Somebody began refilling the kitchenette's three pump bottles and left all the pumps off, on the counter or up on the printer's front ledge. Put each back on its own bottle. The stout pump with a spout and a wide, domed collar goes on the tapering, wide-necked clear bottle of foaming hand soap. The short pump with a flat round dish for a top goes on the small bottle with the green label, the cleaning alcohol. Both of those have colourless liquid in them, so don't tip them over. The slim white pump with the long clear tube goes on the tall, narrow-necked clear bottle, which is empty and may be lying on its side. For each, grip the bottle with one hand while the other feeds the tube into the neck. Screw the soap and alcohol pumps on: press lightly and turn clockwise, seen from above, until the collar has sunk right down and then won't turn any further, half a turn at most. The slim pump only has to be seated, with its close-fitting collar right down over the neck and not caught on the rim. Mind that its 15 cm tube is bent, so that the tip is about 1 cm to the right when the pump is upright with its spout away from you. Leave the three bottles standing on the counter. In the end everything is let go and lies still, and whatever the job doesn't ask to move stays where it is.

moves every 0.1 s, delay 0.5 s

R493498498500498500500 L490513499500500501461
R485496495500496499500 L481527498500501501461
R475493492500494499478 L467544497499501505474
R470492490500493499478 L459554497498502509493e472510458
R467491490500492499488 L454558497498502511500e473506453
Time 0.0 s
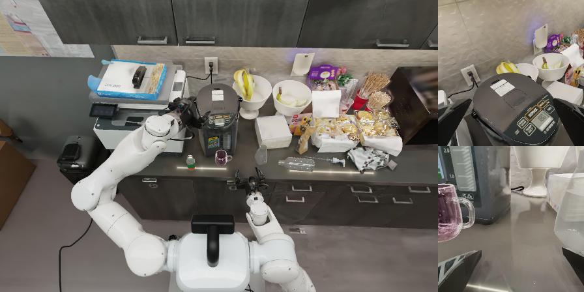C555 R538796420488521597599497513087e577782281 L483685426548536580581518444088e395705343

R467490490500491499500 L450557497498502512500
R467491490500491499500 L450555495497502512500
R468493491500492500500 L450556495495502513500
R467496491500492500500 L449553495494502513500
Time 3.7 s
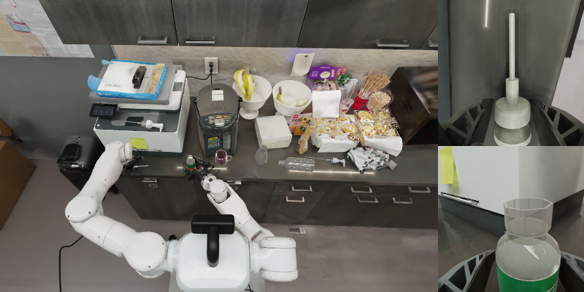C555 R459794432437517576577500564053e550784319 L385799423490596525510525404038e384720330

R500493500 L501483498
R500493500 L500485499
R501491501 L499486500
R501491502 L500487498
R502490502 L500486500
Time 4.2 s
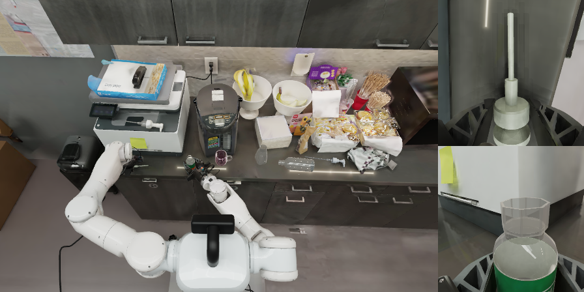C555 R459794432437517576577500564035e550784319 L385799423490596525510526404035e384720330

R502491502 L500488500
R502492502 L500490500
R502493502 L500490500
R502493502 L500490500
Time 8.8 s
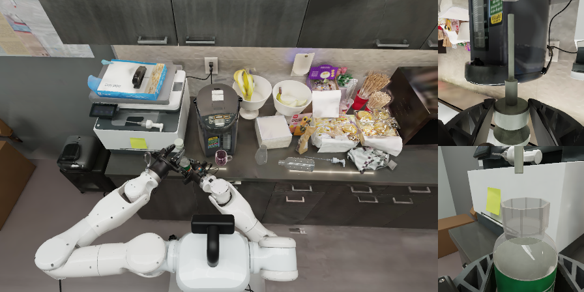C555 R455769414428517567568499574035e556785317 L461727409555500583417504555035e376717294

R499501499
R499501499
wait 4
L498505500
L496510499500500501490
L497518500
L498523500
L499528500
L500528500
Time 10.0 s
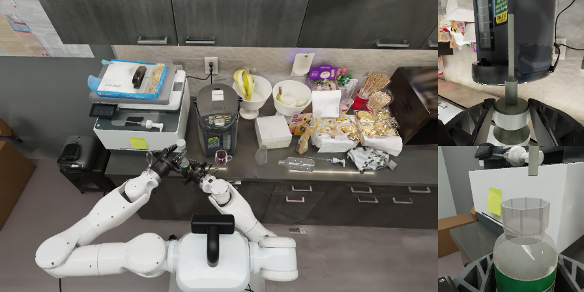C555 R454769414428518567568499574035e556785317 L463727409559499581419500559035e376717295

L500525500
L500515500
L500511500
L500511500
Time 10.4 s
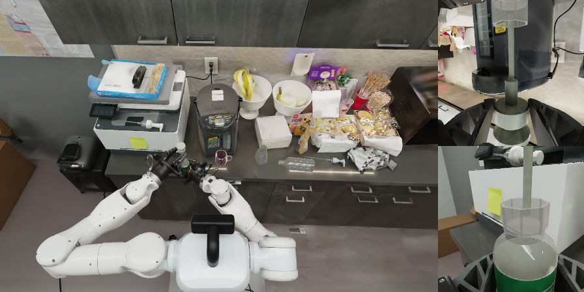C555 R454769414428518567568499574035e556785317 L462734408559499581419499559035e376717296

L500512500
L500510501
L500508501
L500508500
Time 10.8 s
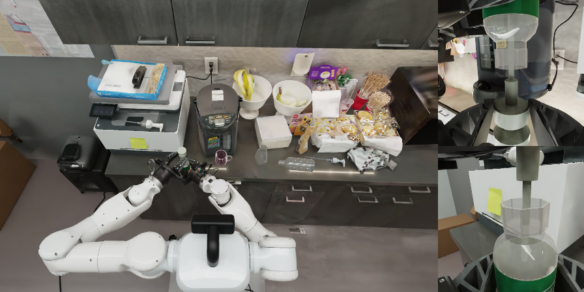C555 R454769414427518567568499574035e556785317 L462742408559500581419499559035e376718298

L500508500
L500508500
L500505500
L499502500
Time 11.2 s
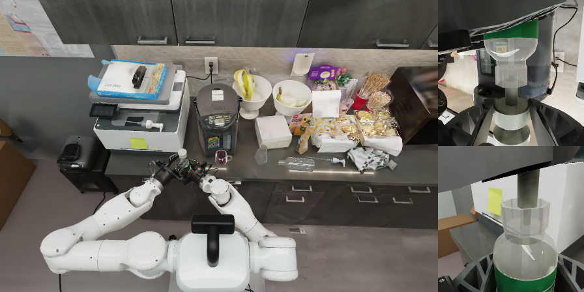C555 R454769414427518567568499574035e556785317 L462746408559499581419499559035e376718300

hold
hold
L499503500
L499506499502500499490
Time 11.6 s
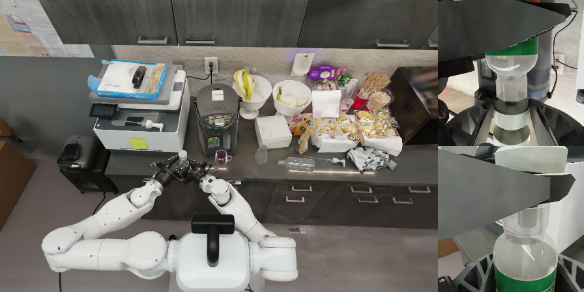C555 R454769414427518567568499574035e556785317 L462749408559500581419499559035e376719301

L499509499
L500512500
L500513500
L501515500
R498500497500491501490 L501510500499508500506
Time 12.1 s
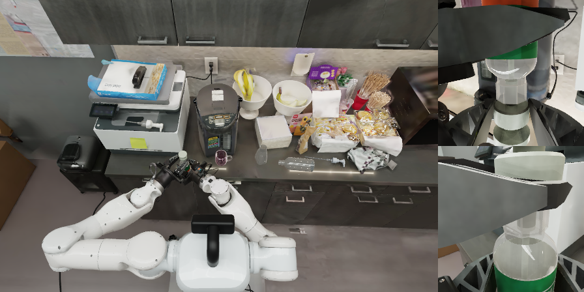C555 R454769414427518567568499574035e556785317 L462749408559499581419499559035e376719301

R497500495500482501490 L502504499499516500500
R497496496501480500490 L500499501501519500500
R497495497501481500490 L500498502501519500500
R498496497501480500490 L501499502500519501500
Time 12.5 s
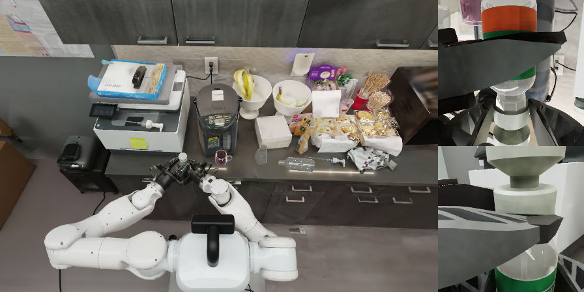C555 R454769414428518567568499574035e556784317 L462754408559497581419499559035e376719303

R499496497501480500490 L501499502500520501500
R499496497501481500490 L501499502500520500500
R499497497501481500490 L501500502500519500500
R500498497501481500490 L502500503501519501507
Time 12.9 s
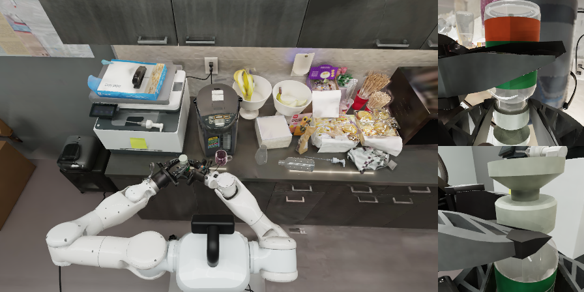C555 R453770411416518551551500586035e562781322 L462756407573498568432500573035e376720305

R501497498501481500490 L502500503501519501500
R501497498501481500490 L501500503500519500500
R501498498500481500490 L501500503500519500500
R501499501500490500490 L502501504500511500522
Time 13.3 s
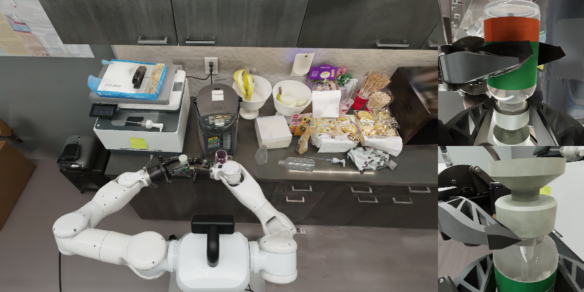C555 R452770408404517520521500598035e566774334 L462755406591498540460500591035e379721315

R501499504 L502500505500503500521
L501499501500500500513
R500499502
R500499502
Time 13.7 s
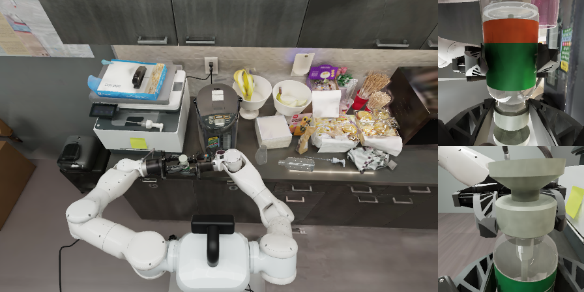C555 R452769405402517495495499600035e563766344 L462755406599498516484499599034e383723327

R500498501
R500498503500508500490 L501496501500492500500
R500499506500516500490 L503494502500483500500
R501500503500519500490 L500496498500481500500
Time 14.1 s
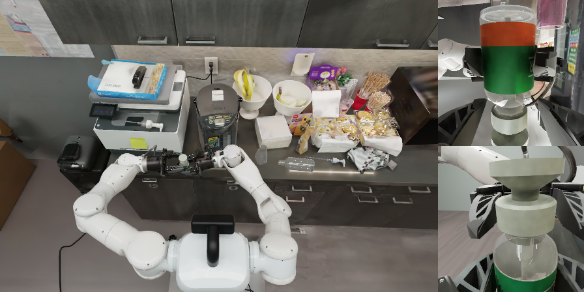C555 R452769405402517486486499599035e561763348 L463756407600498507493499600055e386724333

R500499502500519501490 L498498497500481499500
R501498502501519501490 L497499498500480499500
R502499502500519500490 L498500497499481500500
R502498502500519500490 L499500497499481500500
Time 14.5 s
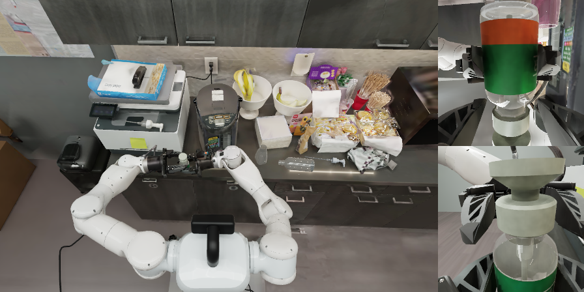C555 R452769407402518495495500600035e562765346 L464755408599498515485499599055e385723330

R502497502501519501490 L499500498500481499500
R501497502500519501490 L499500497500481499500
R502498502500519501490 L499501497499481500500
R502498501500519501490 L500501497499481500500
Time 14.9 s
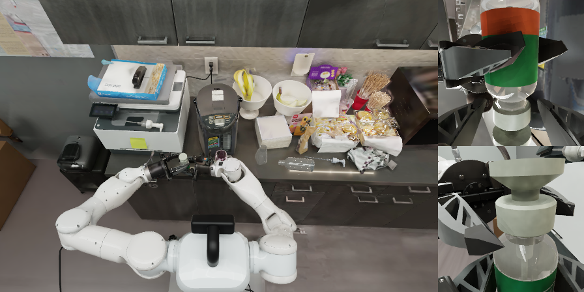C555 R452769410404518520520499598035e566772336 L463754409592498540460499592055e379721318

R503499501500519501490 L501502497499481499500
R500499498500510501490 L503502496499490499477
R498500496 L504502495499498500477
L500502499500500500486
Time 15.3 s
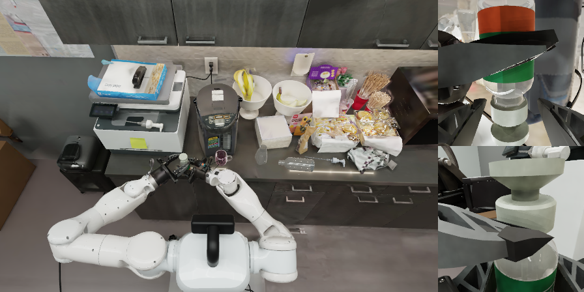C555 R454769413416518550551499586035e563780324 L462754410574497567433498574055e377720307

hold
hold
hold
R499499498500492500490 L501502500499508500500
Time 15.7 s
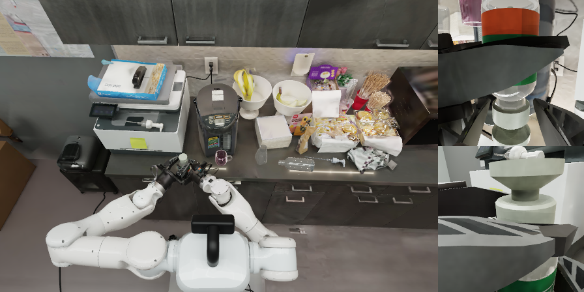C555 R454769414427517566567499574035e556784317 L462754409559498581419499559040e376720305

R497499496500483500490 L501502499500516500500
R497497497501480500490 L500499500501519501500
R498498498501481500490 L500499501501519501507
R499498498500481500490 L500499502501520500500
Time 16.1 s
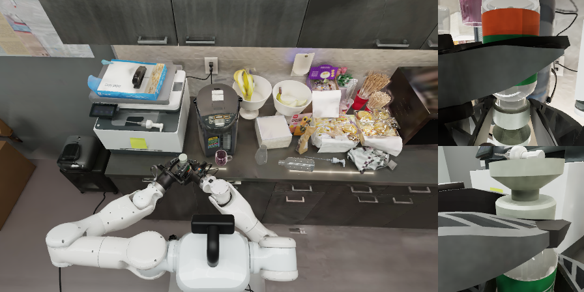C555 R454769413427517566567499574035e557784318 L462754409559497581419499559034e376720305

R500499498500481500490 L500499502500519500500
R500500498501481499490 L501499502501519501500
R500501497501481499490 L501499502501519500500
R501501498500481499490 L501499502501519500500
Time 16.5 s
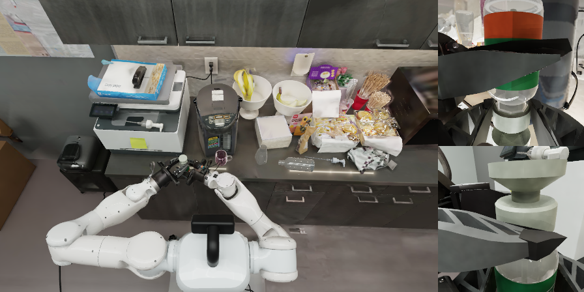C555 R452769411414517547548500588035e563780324 L463755408576498565435500576035e377720307

R501501498500481499490 L501499502501520500500
R501500498500481500490 L502498502501520500500
R501501497500481500490 L503499503500519500500
R501502500499489499490 L502500503500511500500
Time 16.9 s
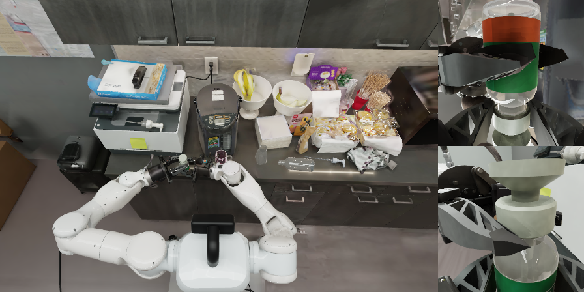C555 R452769408404517521521499598035e566773334 L463755407591498541459500591035e379721316

R501501503 L502500504
hold
hold
hold
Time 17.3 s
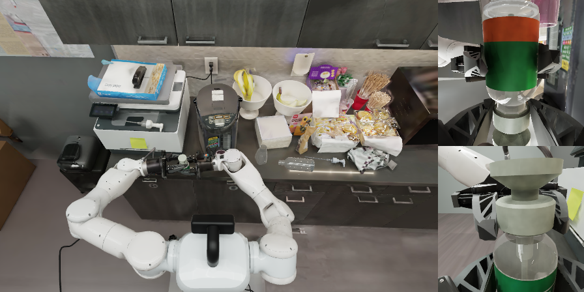C555 R452769405402516492492499600034e563766345 L463755406599497513487500599035e384722328

hold
L501499500500500500524
L501499500500500500524
L500500500500500500515
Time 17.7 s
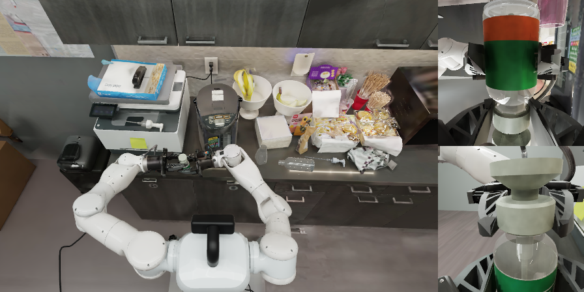C555 R452769406402517487486499599034e561762348 L463755407600498507493500600034e387723333

hold
hold
hold
hold
R501506505500507500490 L489499500
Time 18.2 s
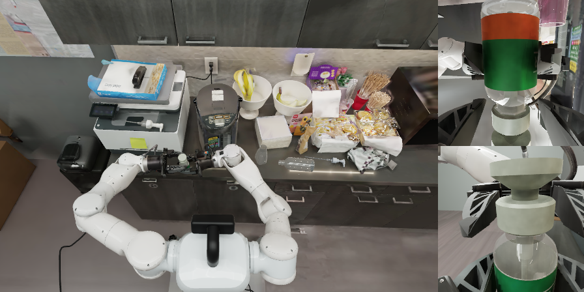C555 R452769405402517486486500599034e561762348 L464755407600497507493500600056e387723333

R502511510501513500490 L480498501
R502519511501518501490 L475492508496497500500
R500521514500522501490 L475486514492495499500
R498524512500524501490 L484483517486490498500
R496522511501524502490 L493484517480487498500
R498519514500524502490 L499484513478487498500
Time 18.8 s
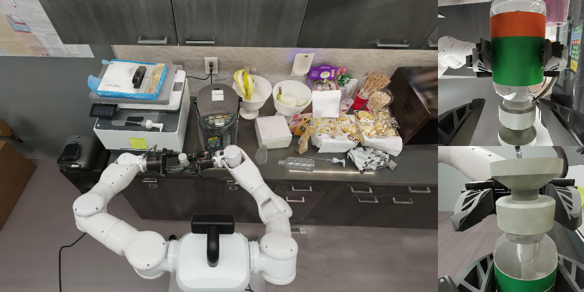C555 R452769407402517490490499599034e561763348 L463754406600497506494500600057e387723333

R500515518500523501490 L500483514478487499500
R506508522500524501490 L501483513479486499500
R510504523500524502490 L501483514479486500500
R511505522501524502490 L499484514479485500500
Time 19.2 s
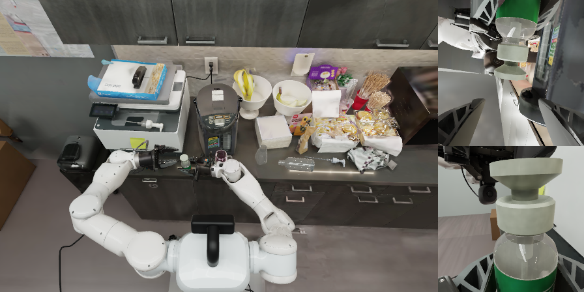C555 R452778414404517521521498598034e564773336 L454750412599498515486512598057e385722331

R511509521500524501490 L498482515481485501500
R507516513500514501490 L495484514481485502500
R505521507500504501490 L493485514482485502500
R505521505 L493489509488489501500
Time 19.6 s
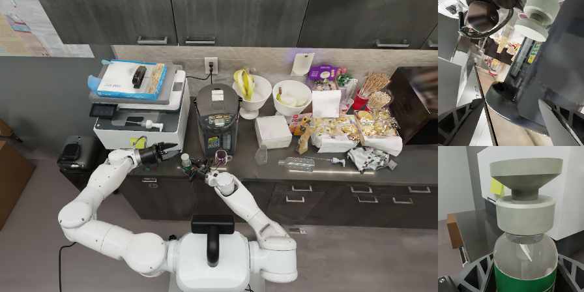C555 R454785424420516557558498582034e559781325 L455744420593506536465547581057e381718323

R502515502 L494493506492492501500
R501508500 L496497503496496501500
R499503499 L500497499
R500503499
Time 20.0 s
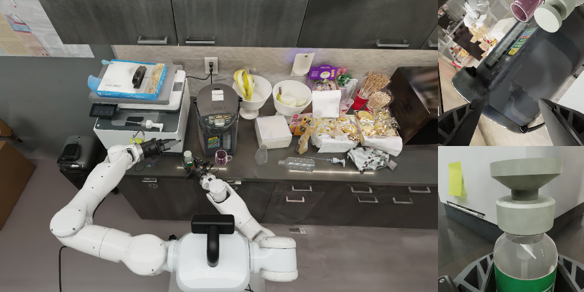C555 R457787431436514576576499565034e551784320 L454740426584521551449565557057e379715318

R500503499
R500503499
R500503499
R500502499
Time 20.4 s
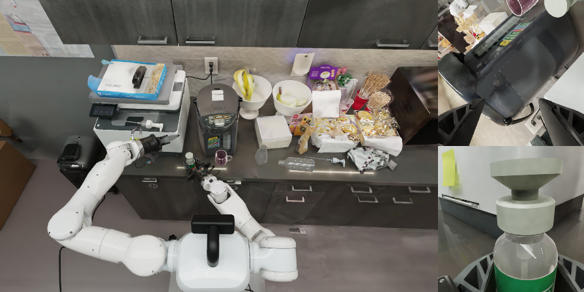C555 R459793433437514576577499564034e551784319 L451737429576529558442571541057e379714316

R500502499
R500502499
R500502499
R500502499
R500502499
hold
R500502500499500499530
R500502500499500499530
R499498500500500500522
R500496501501500501505
R500496501
R500498501
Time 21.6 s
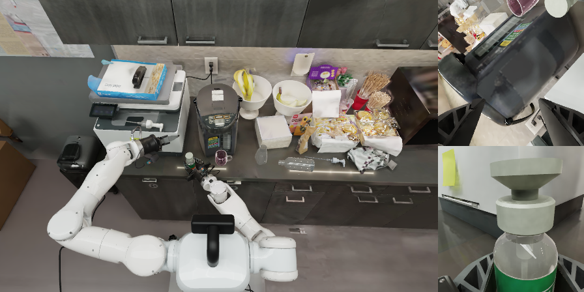C555 R459793433437513576577499564034e551784319 L451737429576529558442570541057e379714316

hold
R507498493 L496499503496495498500
R513498486 L491498505492490496500
R522499477 L487495507488486495500
